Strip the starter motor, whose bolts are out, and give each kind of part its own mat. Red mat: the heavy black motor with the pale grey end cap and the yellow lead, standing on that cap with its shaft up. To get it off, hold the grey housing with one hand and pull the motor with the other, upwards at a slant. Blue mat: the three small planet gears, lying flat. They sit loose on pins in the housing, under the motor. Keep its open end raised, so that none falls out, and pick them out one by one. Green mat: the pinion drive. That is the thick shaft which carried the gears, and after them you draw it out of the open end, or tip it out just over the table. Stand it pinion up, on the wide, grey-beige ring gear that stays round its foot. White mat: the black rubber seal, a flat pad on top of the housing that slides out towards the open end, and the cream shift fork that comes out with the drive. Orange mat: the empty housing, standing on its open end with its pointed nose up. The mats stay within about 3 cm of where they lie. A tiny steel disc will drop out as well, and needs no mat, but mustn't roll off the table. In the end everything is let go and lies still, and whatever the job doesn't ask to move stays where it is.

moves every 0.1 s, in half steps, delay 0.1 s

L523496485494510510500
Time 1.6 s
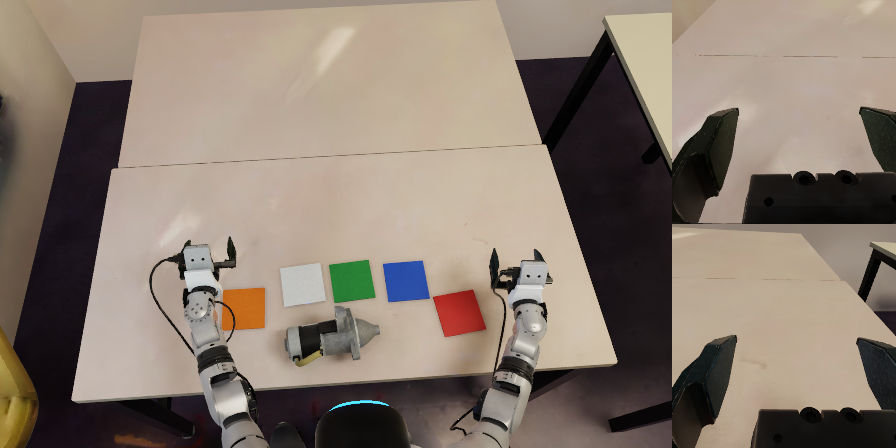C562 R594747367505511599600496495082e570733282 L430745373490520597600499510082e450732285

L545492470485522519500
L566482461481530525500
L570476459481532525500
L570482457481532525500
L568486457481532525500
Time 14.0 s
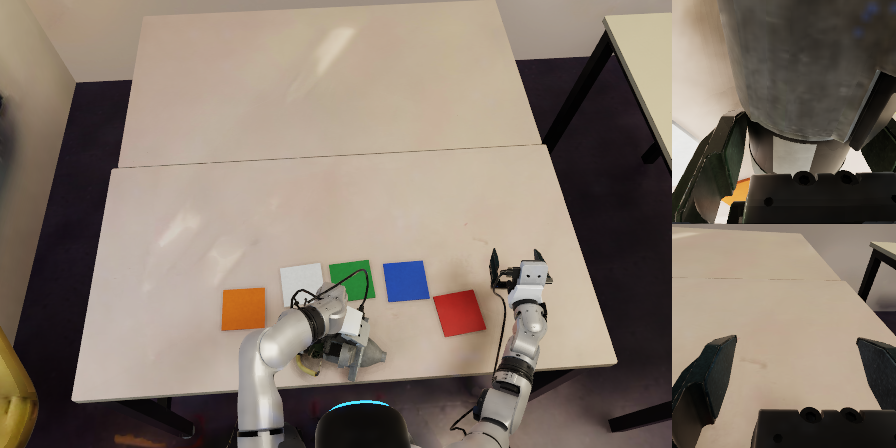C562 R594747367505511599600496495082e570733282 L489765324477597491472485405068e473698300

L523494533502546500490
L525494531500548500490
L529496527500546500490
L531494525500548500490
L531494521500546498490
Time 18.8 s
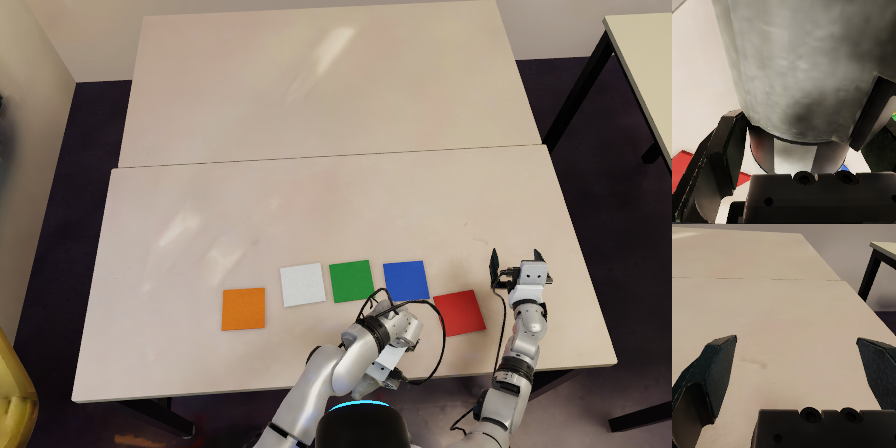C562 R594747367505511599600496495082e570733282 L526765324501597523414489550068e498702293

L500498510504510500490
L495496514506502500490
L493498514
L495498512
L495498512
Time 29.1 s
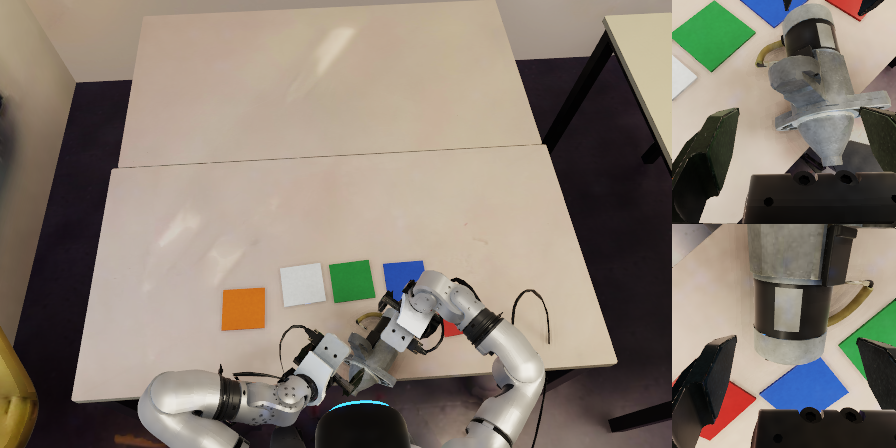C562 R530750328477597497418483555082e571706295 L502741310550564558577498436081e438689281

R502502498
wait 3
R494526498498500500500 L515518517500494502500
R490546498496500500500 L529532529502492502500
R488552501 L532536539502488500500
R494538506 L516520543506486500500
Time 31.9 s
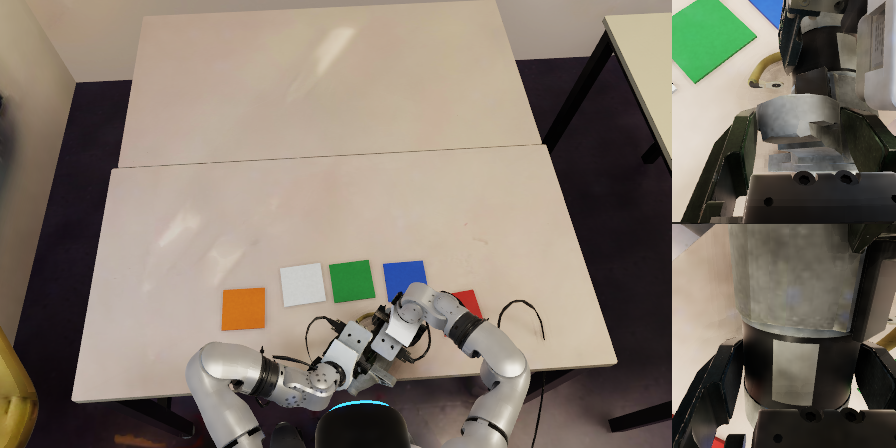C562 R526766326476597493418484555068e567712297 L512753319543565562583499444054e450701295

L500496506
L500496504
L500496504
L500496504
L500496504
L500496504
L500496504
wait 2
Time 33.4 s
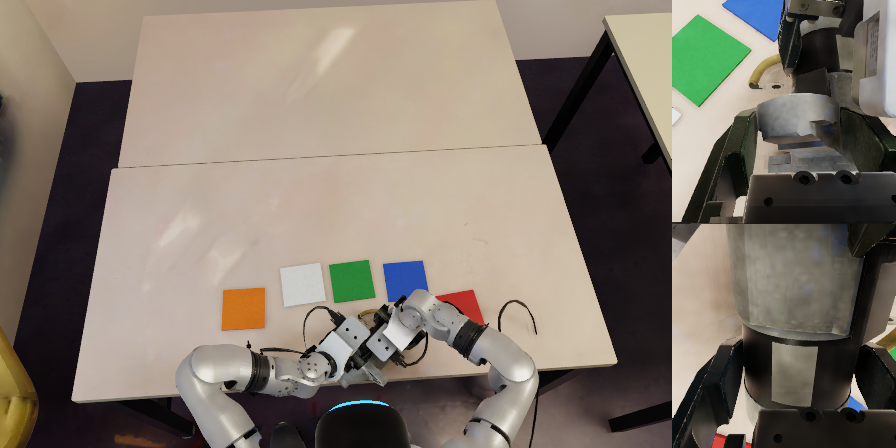C562 R526765327475597503430480569068e570712295 L511752322553563556570504429054e447698292

R502472506516532495490 L495480522518532491490e473506479
R502470506518534493490 L493478522521530489490e475512481
R498470506518532491490 L491478522521530487490
R496468508520532491490 L487476521521530487490
R492468508519532489490 L485478523519530483490
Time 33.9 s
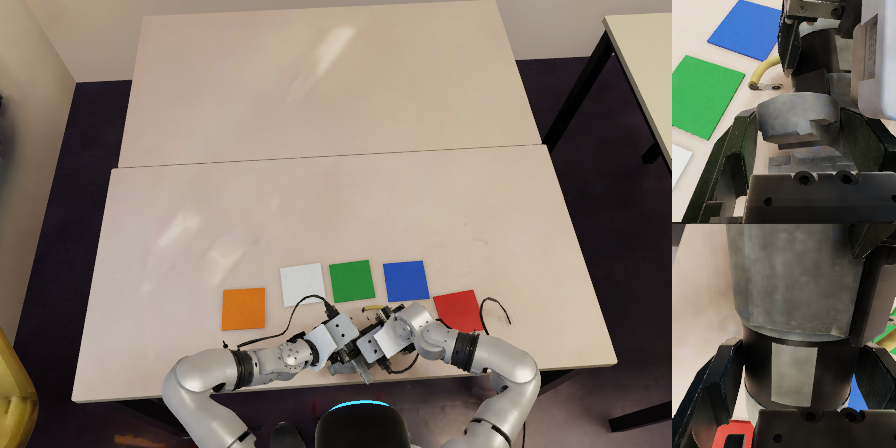C562 R526763326485597520450476583068e569711295 L509751325571553545548510413054e442700288

R492468504519532487490 L485478521519528483490
R488468505519530485490 L481478523519528481490
R486470505519530485490 L479480523517528481490
R484472507517528487490 L479482525515526479490
R484474507515524487490 L481482525513520481490
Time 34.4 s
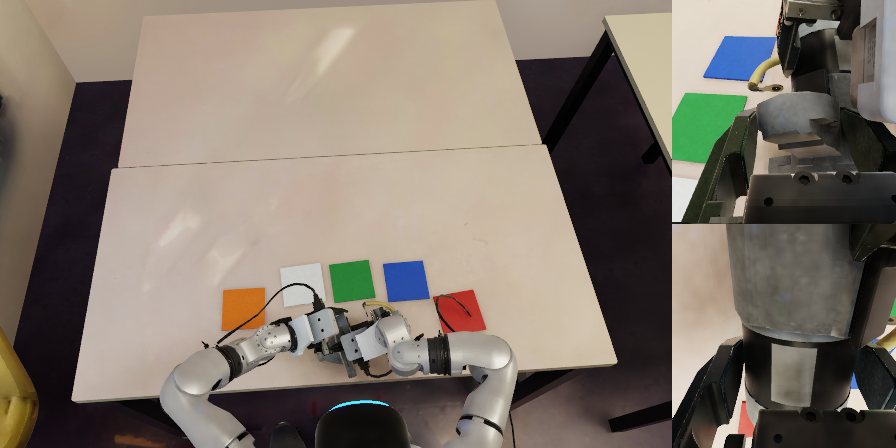C562 R523759326503595530468472591068e559710300 L505749327587540530526514405054e441705288

R486476507512518491490 L483484523511514482490
R488478507510516490490 L483486521507510484490
R486480507510514492490 L485488521505508484490
R486482509510514492490 L481490523505508484490
R484482509508514492490 L481492523505508484490
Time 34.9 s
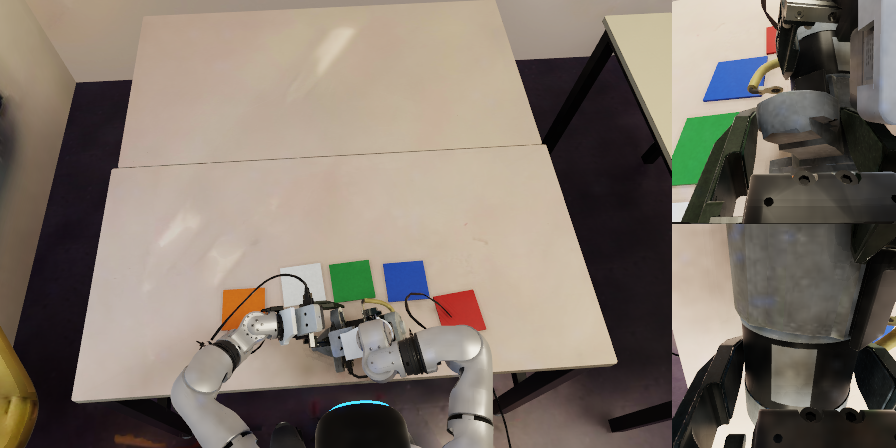C562 R521758325516593533478470593068e549708303 L503749329594530518513518403054e443712289

R488484509508508494490 L485492521503502488490
R490484510508504498490 L489492518500496494490
R494486506506500500490 L493492512498492496490
R494486506506498502490 L493494512496492494490
R494486504506498502490 L495492512498492494490
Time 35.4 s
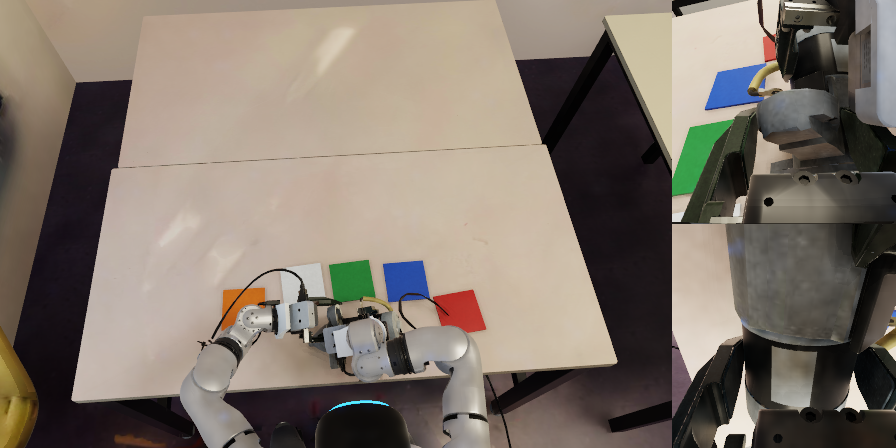C562 R520757326520592534481470593068e545710303 L502749330595527515510520402054e445715290

R494488504506498502490 L495492512498492496490
R494488504506498502490 L495494512498492496490
R494488504506500502490 L495494512498492496490
R494490504 L495494512498494496490
R494490504 L496494510498494496490
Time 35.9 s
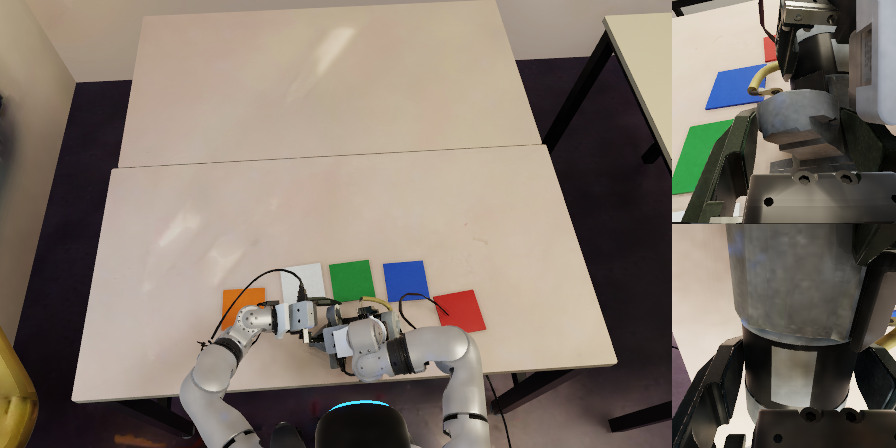C562 R520757326520592534481470593068e545710303 L502748330595526515510519402054e445715290

R494490504 L495494512498494496490
R494490504 L498494510500492496490
R496490504 L496494510500492498490
R496490504 L498494510500492498490
R494490504 L498494510
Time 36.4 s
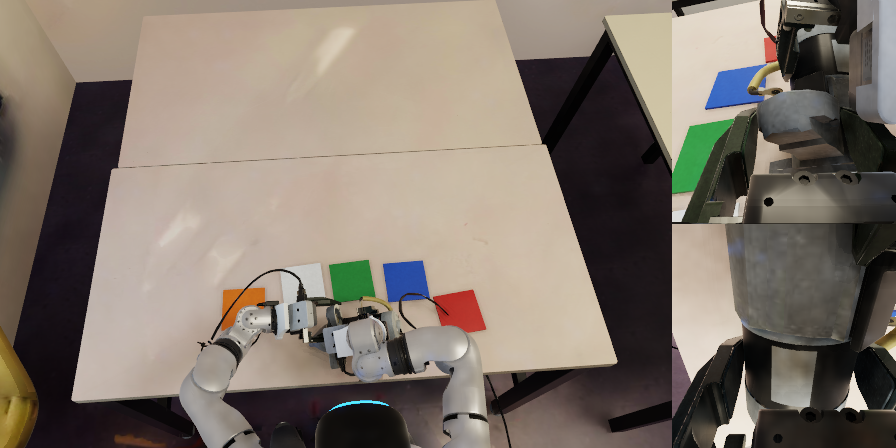C562 R520757326520592534481470593068e546709303 L502748330595526516511518402054e445715290

R496490504 L498494510
R496490504 L498494510
R504488506504498502490 L498494508
R510484506 L498494506
R526478507 L496494506
R536476510 L494496506
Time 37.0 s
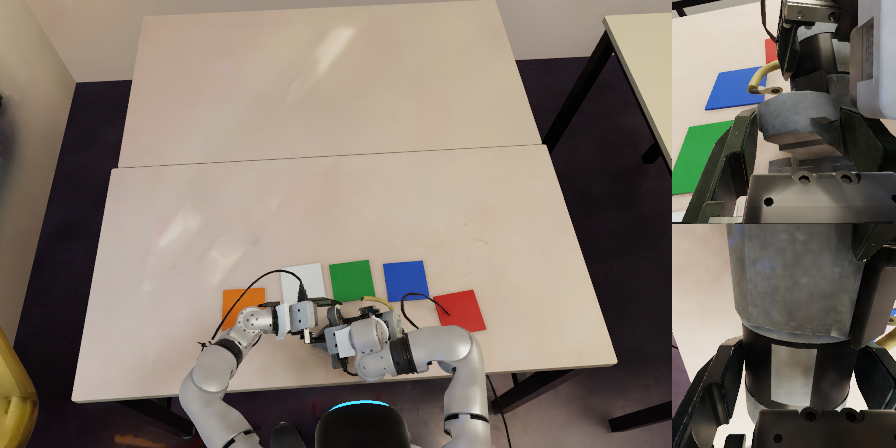C562 R521756326520592534479470593068e547709303 L502748330595525516512518402054e444715290

R538476510 L492496508
R538480510 L488500507
R538484510502508500490e528472497 L484500507
R536486510502510500490e524472497 L484500507
R520486509 L494502500
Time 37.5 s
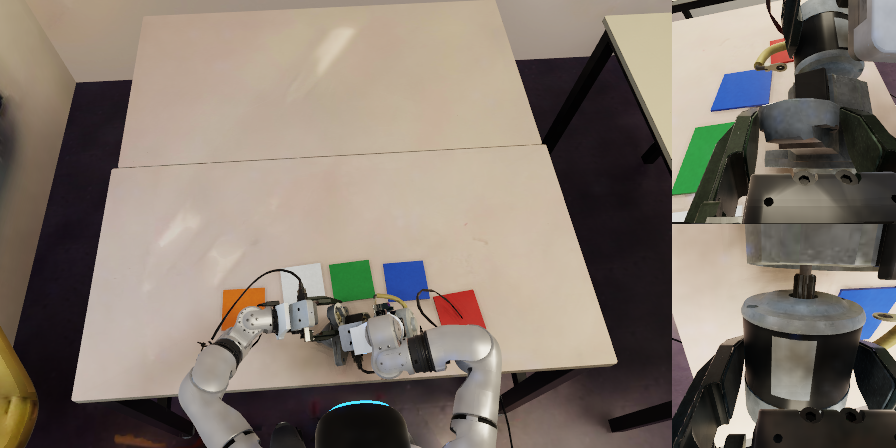C562 R528753326520592533479471593068e554706302 L501747331595525520515519403052e444715289

R518488509 L500502494
R515478523512500503490 L509504486496508498490
R513478523512502505490 L509504486496508498490
R507480518512502505490 L506504490
R503482520512502505490 L504504492
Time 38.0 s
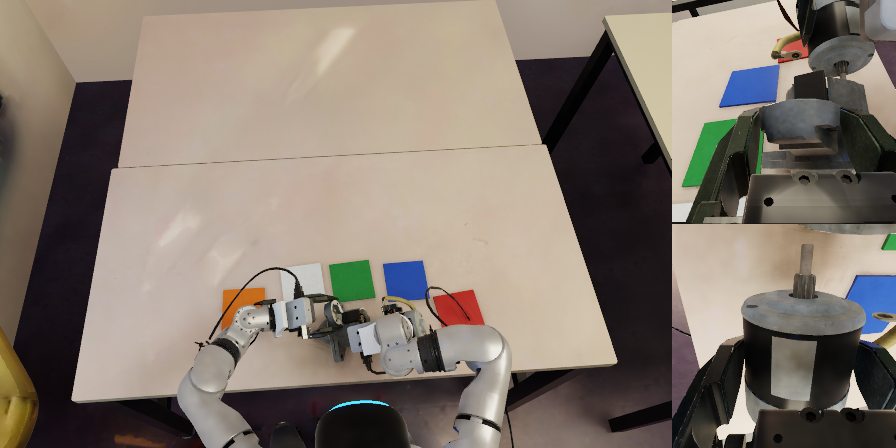C562 R532753325521593530479474594068e557703302 L501747332595525520515520403051e444715289

R499482520512500505490e502484500 L504504494
R501482520512502505490e502484500 L502504494
R499484518512502505490 L502506496
R499484520512504503490 L500506496
R499484520512502503490 L500504498
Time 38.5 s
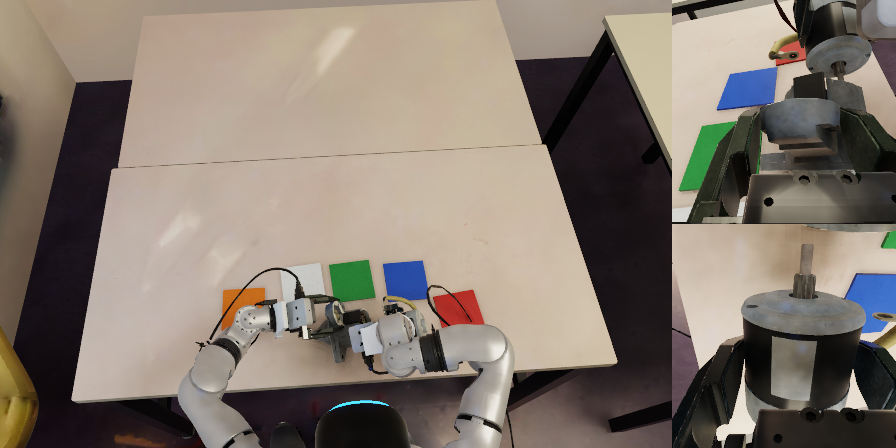C562 R532752325520593531479473594068e558702302 L501747332595524519515519403050e444715289

R499488514508502502490 L498504498
R500494508 L498504498
R498496504 L498504498
L498504498
L498504500
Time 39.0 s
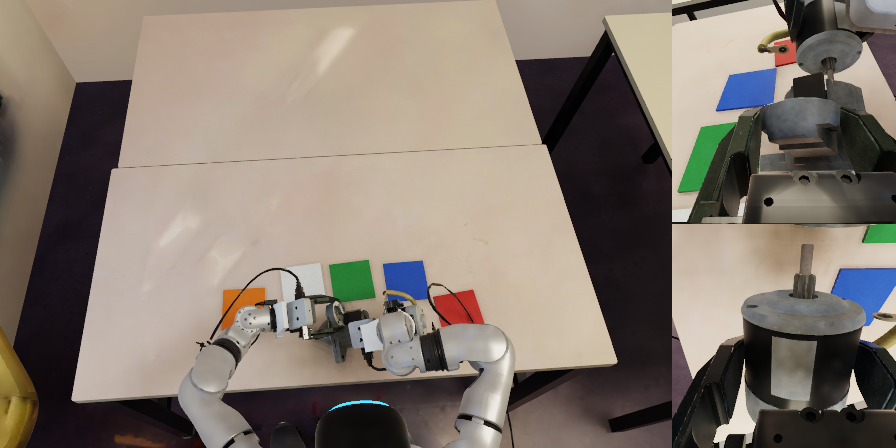C562 R532751327519592535480469593068e558702301 L501747331595524519515519403050e444715289

L498504500
L498504500
L500504498
L500504498
R508500504507504512490 L500504500500500504490
R518498509515510527490 L502502500
R524494511520514535490 L504502500
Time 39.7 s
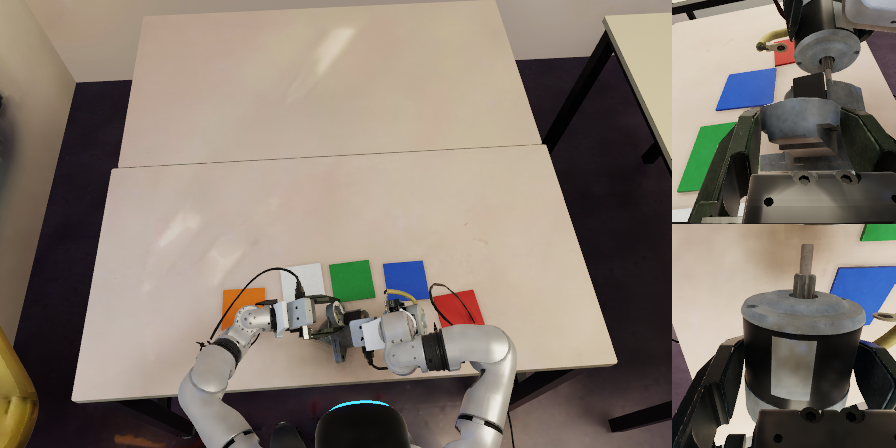C562 R533751328516592535484467593068e560703300 L501747331595524519515519403050e444715289

R515488513524514537490 L504500500500500506490
R509482518526512539490 L504500500
R511480521528512539490 L506500500
R513478523528512539490
R511474525532510539490
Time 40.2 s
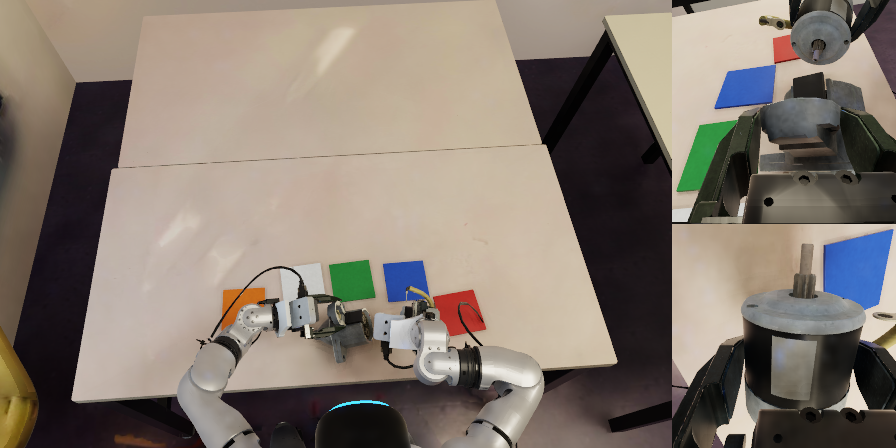C562 R540753328499590544509456589068e573714291 L502747332594527519514518403050e444713290

R511470527532510539490
R513466527534512538490
R513462529536512538490
R513464525534510538490
R511468523532508538490
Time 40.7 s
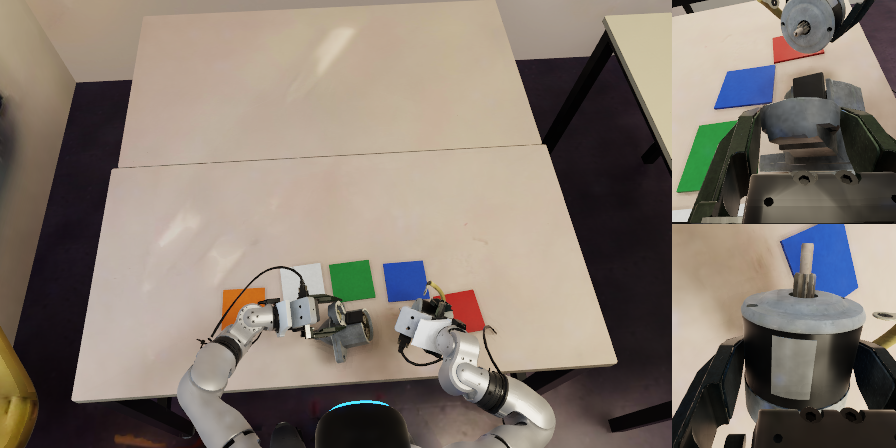C562 R546753332481577561539449577068e579727276 L502747332594527519514519403050e444713290

R511468523534510536490
R515468525534510536490
R515472521534510536490
R513472519534508536490
R511472517535508534490
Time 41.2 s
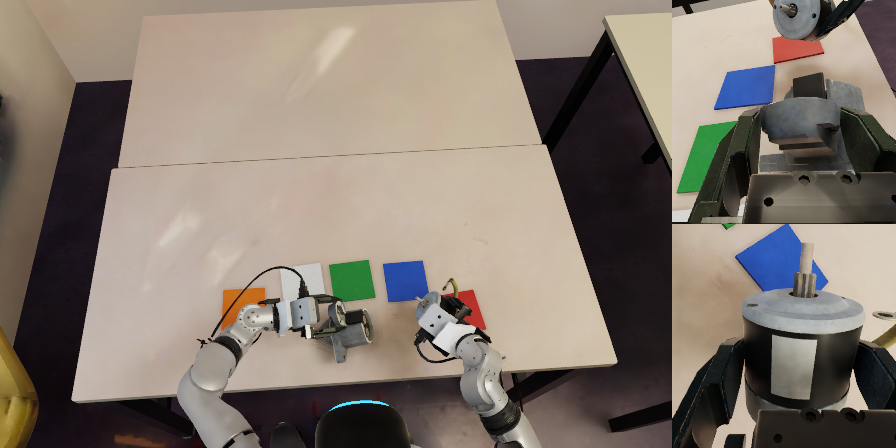C562 R552752335473559576564452560068e576738263 L502747331594527519514519403050e444713290

R507472514535506534490
R505472514535506534490
R503474512534504536490
R503472512536506536490
R500470510536504536490
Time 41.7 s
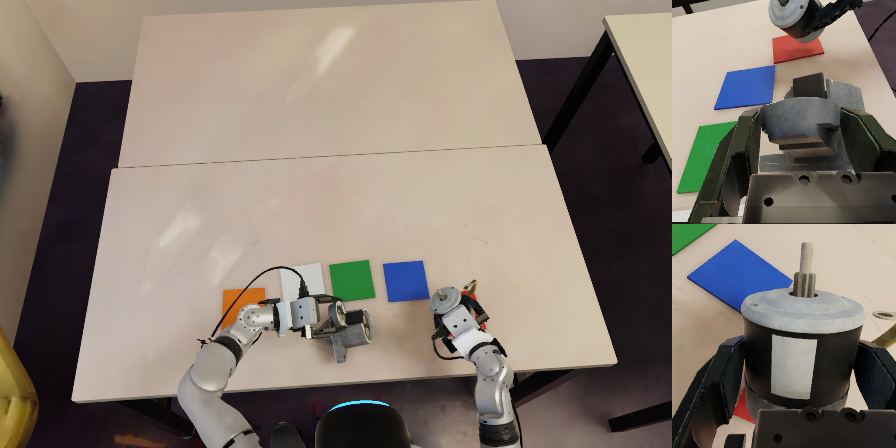C562 R559754338474540588584463541068e568745255 L502747331594527519514519403050e444713290

R498468510539504534490
R498464510539504534490
R498462508540504536490
R498464508540504536490
R498462510542506536490
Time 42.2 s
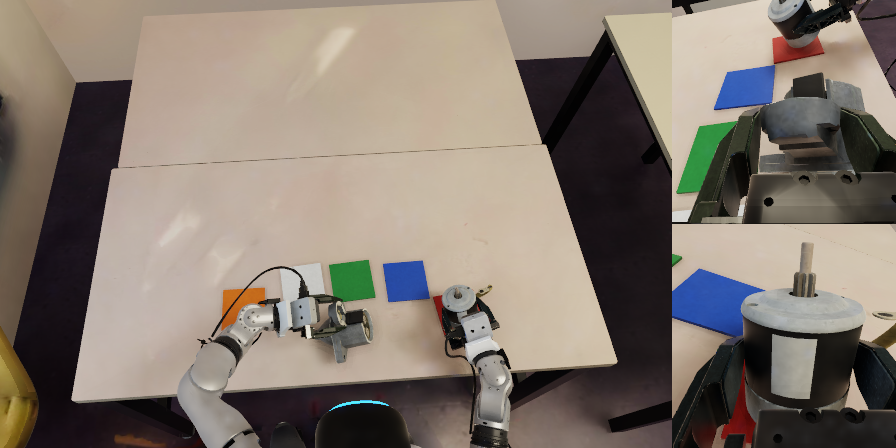C562 R565758341480520596596482524068e561748254 L502747331594527519514519403050e444713290

R496466510541504532490
R494470506537502526490
R492476502531500519490
R490480500525498515490
R484486495520494507490
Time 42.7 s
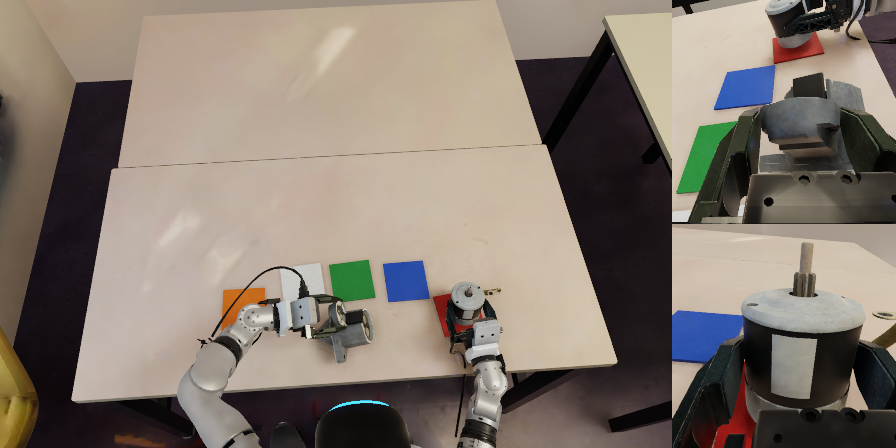C562 R568758344487501599599498513068e556750256 L502747331594527519514519403050e444713290

R480492493514492503490
R478498493510492500490
R478502493508492502490
R476506491506492502490
R476506491504490502490
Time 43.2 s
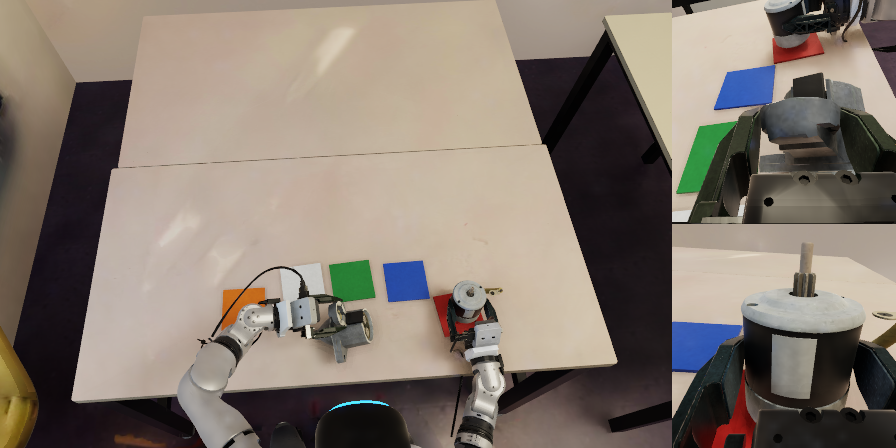C562 R568758344488495599599497512068e555750258 L502747331594527519514519403050e444713290

R476506489500490502490
R476506489500490502490
R476504489498490502490
R476506489498490502490
R476506489500490502490
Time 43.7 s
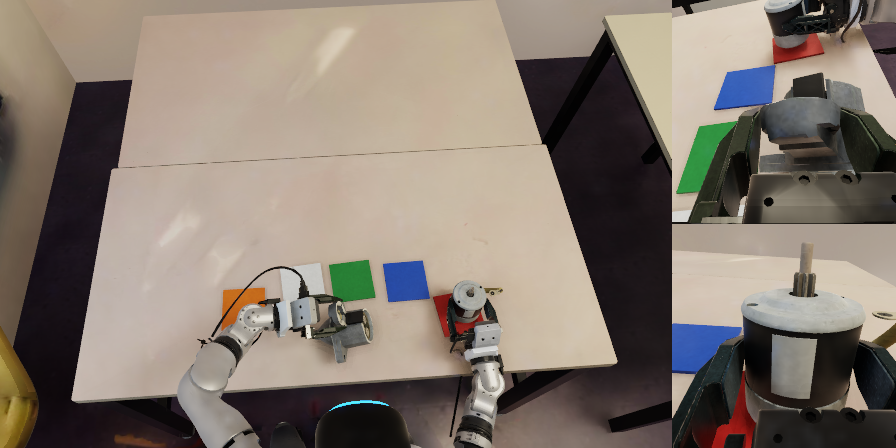C562 R568758344488494599599498512068e555750258 L502747331594527519514519403050e444713290

R480504491500492500490
R482504493500492500490
R486504495498494500490
R490504498
R492504500
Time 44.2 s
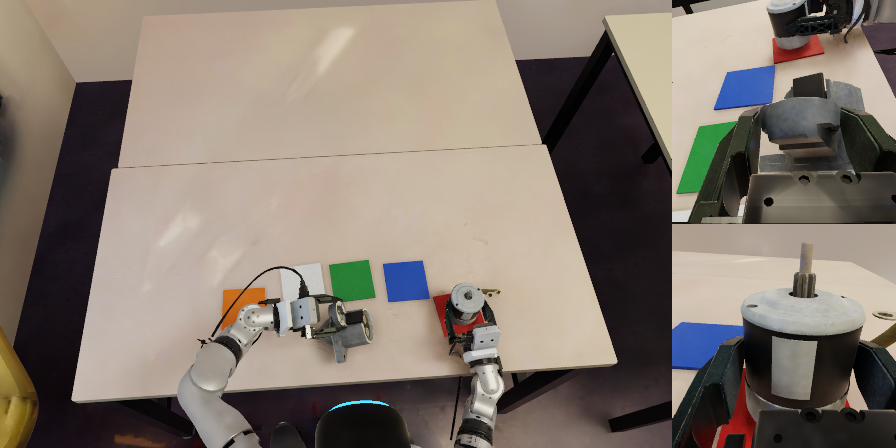C562 R567758343486493599599497514068e555750257 L502747331594527519514519403050e444713290

R496504500
R496504500
R496504500
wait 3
R500502500500500500514
R500502500500500500514
R502500500500502500511
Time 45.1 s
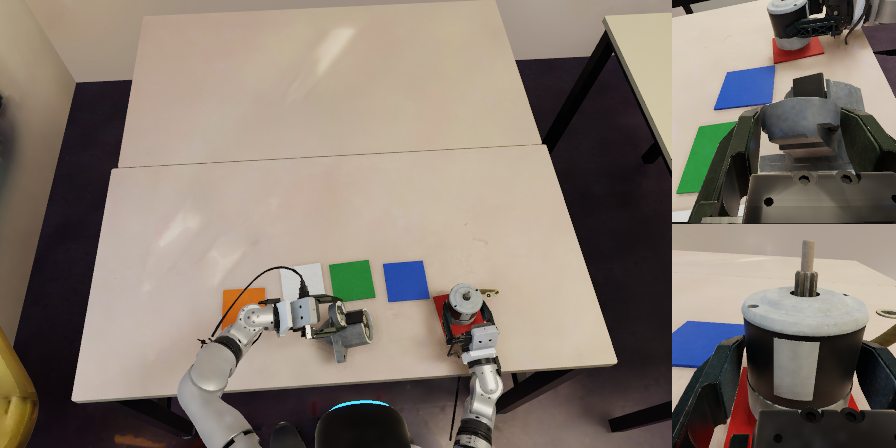C562 R564759343483494598599499517080e555750257 L502747331594527519514519403050e444713290

R512494501
R512492501
R510490500
R508492500
R517486477496486496500
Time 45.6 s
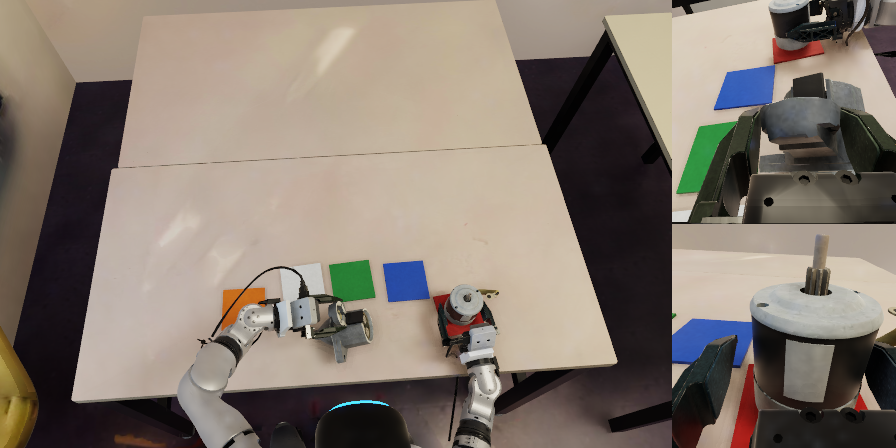C562 R564759343484494598599499516081e557750256 L502747331594527519514519403050e444713290

R526480451490472494500
R525472439486462495500
R517470441488460497500
R494474454488460497500
R475478467488462497500
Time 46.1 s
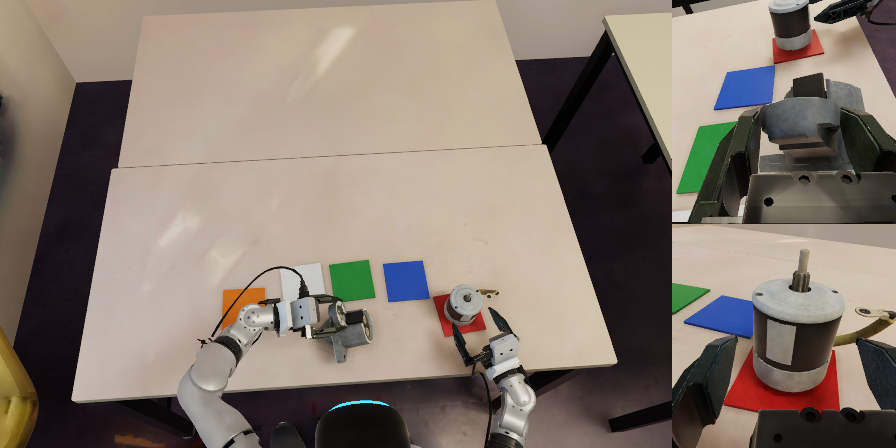C562 R569756332462505592592494539081e565747250 L502747331594527519514519403050e444713290

R451484480486462495500
R436490489484460495500
R428494493484460495460
R418496490482456495460
R424494493484460495460
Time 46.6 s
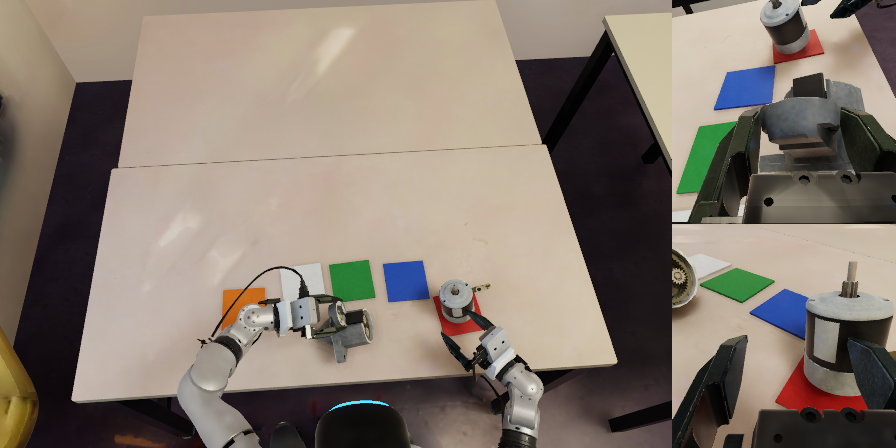C562 R557753329436517575576496565058e571743251 L502747331594527519514519403050e444713290

R428494493482460493474
R428496493482460493486
R430498493482460493500
R430498493482462493500
R432500493482462491500
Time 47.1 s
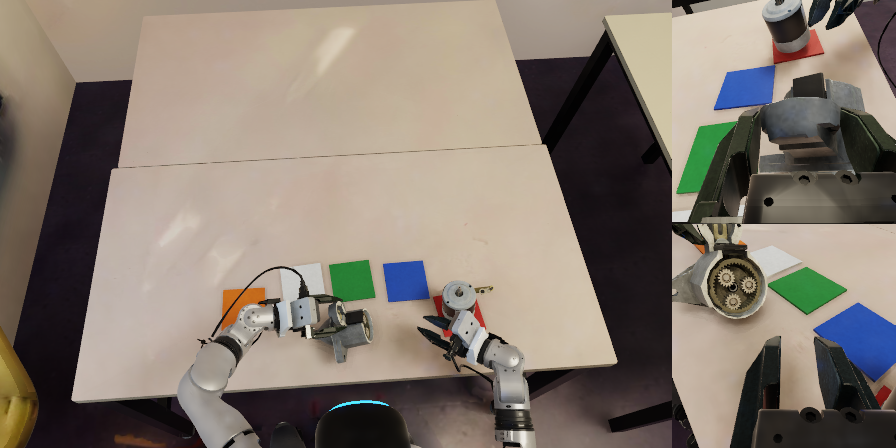C562 R538751328416529546549502587022e574740261 L502747331594527519514519403050e444713290

R458502494486476493500
R464504496488476493500
R468506499486476493500
R472502503488478495500
R478510501486480495500
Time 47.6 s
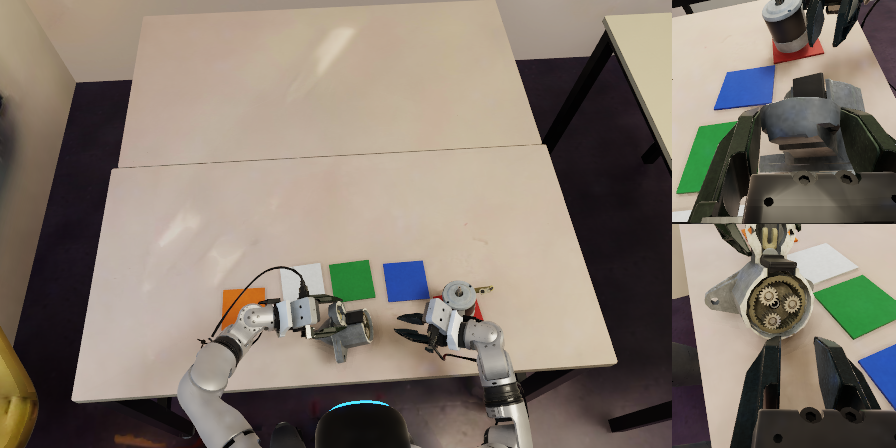C562 R527751327410536524528507596022e573738271 L502747331594527519514519403050e444713290

R482510503488480495500
R482508505490480496500
R490506506492486498500
R492504506494488498500
R492502508494486498500
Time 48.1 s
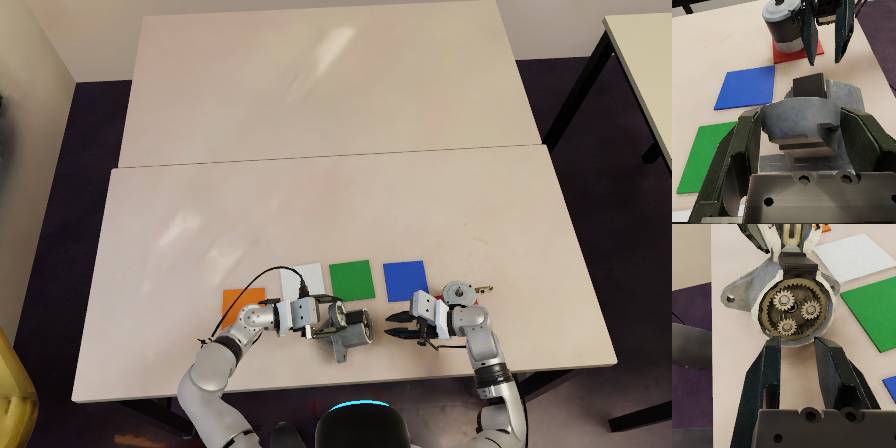C562 R523753327409540509516513598022e571735278 L502747331594527519514519403050e444713290

R490502508494484498500e494476534
R490504508492484498500e494474534
R490502504492488500500
R494498506496494502500
R498494506
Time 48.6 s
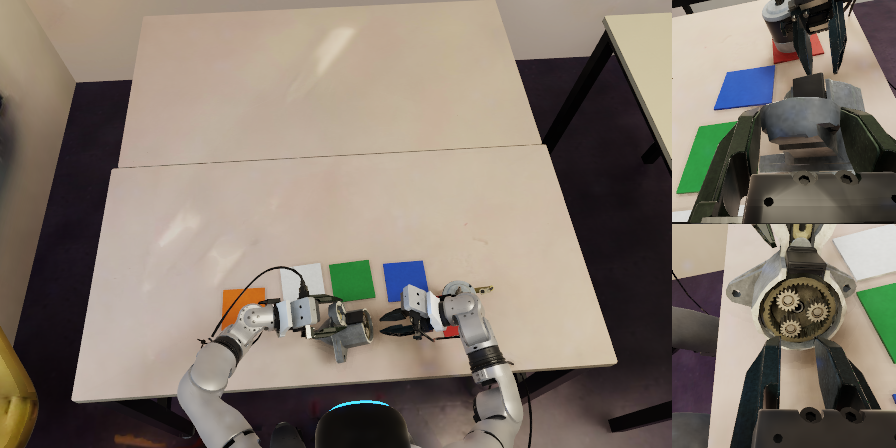C562 R521755327410544496505517598022e569732284 L502747331594527519514519403050e444713290

R500490508
R500488508
R500486508
R500488506
R500492504
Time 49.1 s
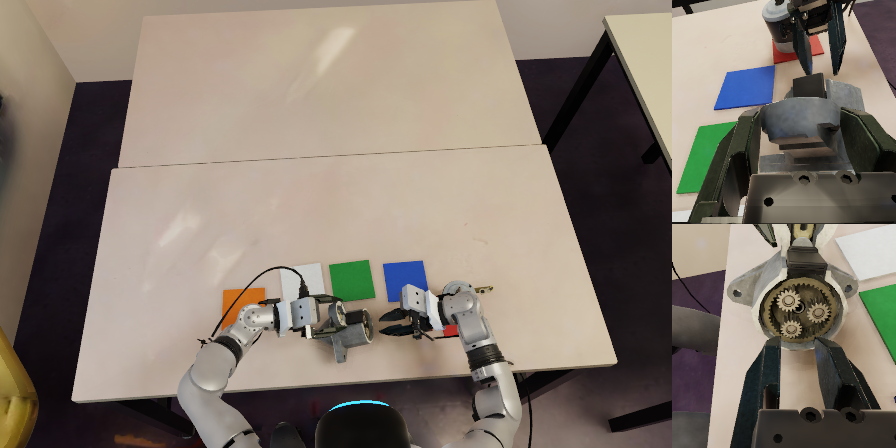C562 R521755328410543496504518598022e569732285 L502747331594527519514519403050e444713290

R500496504
hold
hold
hold
hold
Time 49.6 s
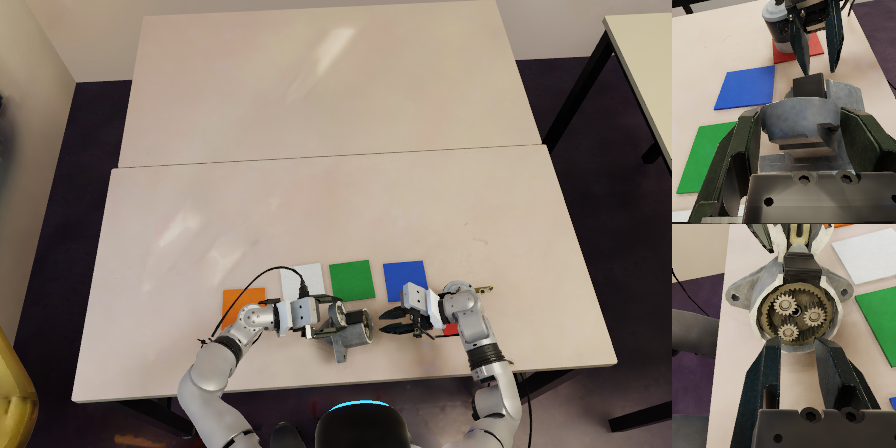C562 R521754328410543496504518598022e569732285 L502747331594527519514519403050e444713290

R496500498514492501500
R490502498530486503500
R488504497540480504500
R490508500542480502500
R490508500542480502500
R490506500544480502500e498496506
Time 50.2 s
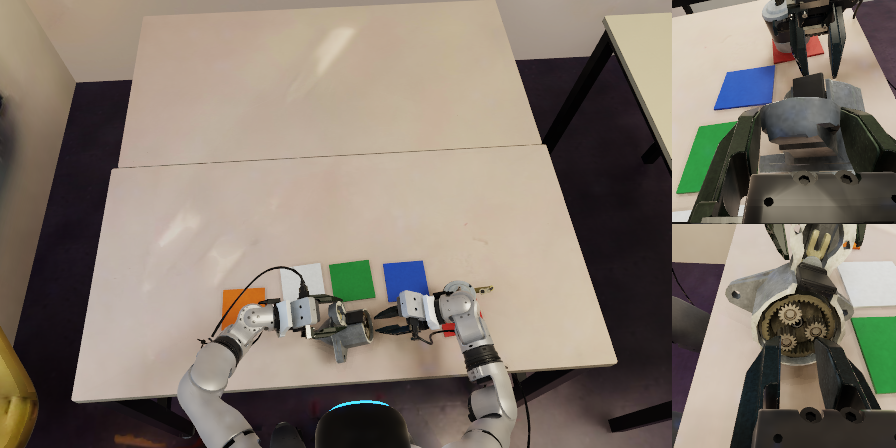C562 R518754328408540495491492599022e567733285 L502747331594527519514519403050e444713290

R490506498544480502500e498492508
R488506495544478502500
R484506495542478504500
R486508497544478502500
R488512495528486499500
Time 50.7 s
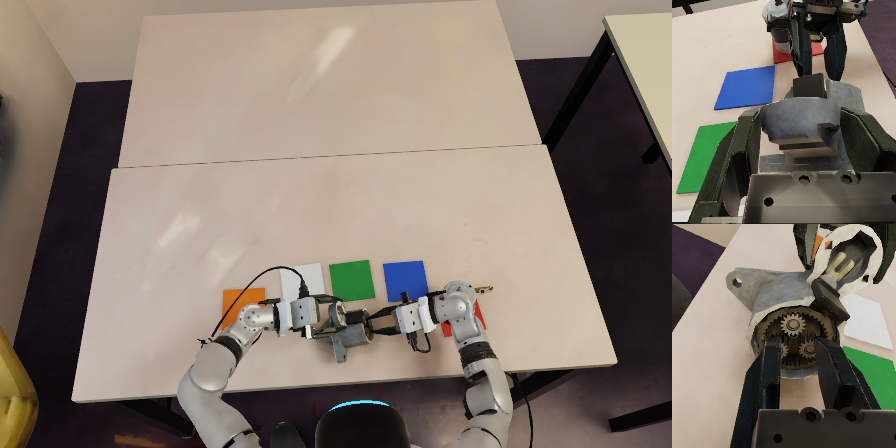C562 R514754328408539493476460589022e565732287 L502747331594527519514519403050e444713290

R488512495512494499500
R486512497
R488512495e502494504
R488510493e506492502
R486504491
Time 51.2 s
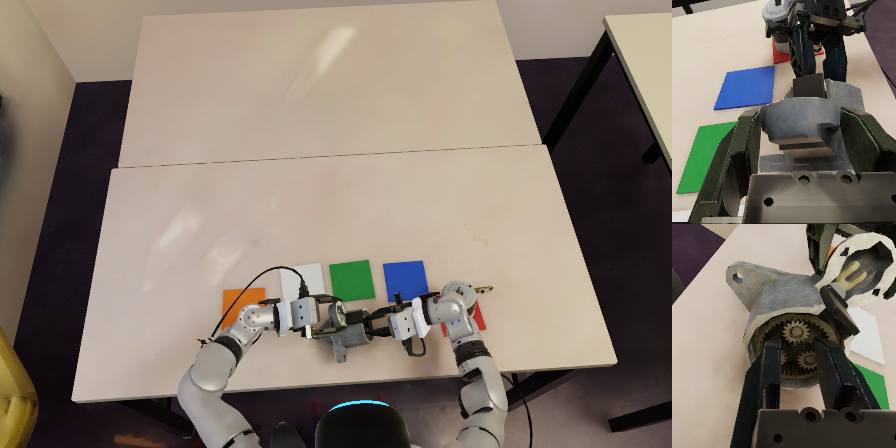C562 R512756328409540493474455586022e564733288 L502747331594527519514519403050e444713290

R486500493500498500486
R494500496500498500486
R500502498500500498492
R500502498500500498492
R500502498500500500492
